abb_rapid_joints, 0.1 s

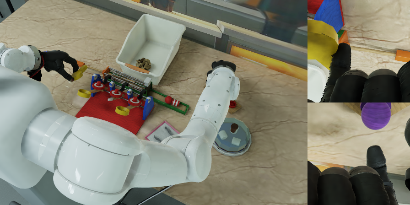R joints -56 -67 70 -52 -66 -13 16, 633 -272 62, 11 40 -91, -97 25 -1, 34, tips -30 -121 196, -22 -166 190, -18 -125 116, -7 -127 104, 11 -118 94. L joints 112 -48 -86 -123 34 22 -28, 368 194 121, 4 -73 -69, 87 36 -33, 40, tips -18 127 211, -14 172 194, -20 130 109, -8 128 98, 9 125 91. Camera -151 -400 964, 52 26 -81, 44 -90 0
T_ROB_R: MoveAbsJ [-56.3,-67.1,70.0,-51.5,-66.4,-13.0,16.1], vmax, fine, tool0;
T_ROB_R: g_MoveTo 33.9;
T_ROB_R: Set_thumb [-29.6,-120.9,196.1];
T_ROB_R: Set_index [-22.0,-166.1,190.4];
T_ROB_R: Set_middle [-18.0,-125.3,116.2];
T_ROB_R: Set_ring [-6.6,-126.5,104.3];
T_ROB_R: Set_little [11.1,-117.7,93.6];
T_ROB_L: MoveAbsJ [112.1,-48.3,-85.7,-123.3,34.2,22.1,-28.2], vmax, fine, tool0;
T_ROB_L: g_MoveTo 40.3;
T_ROB_L: Set_thumb [-17.7,127.4,210.6];
T_ROB_L: Set_index [-13.6,172.4,194.0];
T_ROB_L: Set_middle [-19.9,129.6,108.7];
T_ROB_L: Set_ring [-7.7,128.1,98.2];
T_ROB_L: Set_little [8.5,125.2,91.3];

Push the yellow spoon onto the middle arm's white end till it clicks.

T_ROB_R: MoveAbsJ [-61.9,-65.4,72.9,-60.2,-61.7,-15.0,16.6], vmax, fine, tool0;
T_ROB_R: g_MoveTo 38.0;
T_ROB_R: Set_thumb [-29.4,-121.1,196.0];
T_ROB_R: Set_index [-21.9,-165.9,190.3];
T_ROB_L: MoveAbsJ [109.9,-50.8,-86.4,-122.2,29.6,22.5,-30.3], vmax, fine, tool0;
T_ROB_L: g_MoveTo 25.9;
T_ROB_L: Set_thumb [-17.8,127.3,210.6];
T_ROB_L: Set_index [-13.7,172.5,194.0];
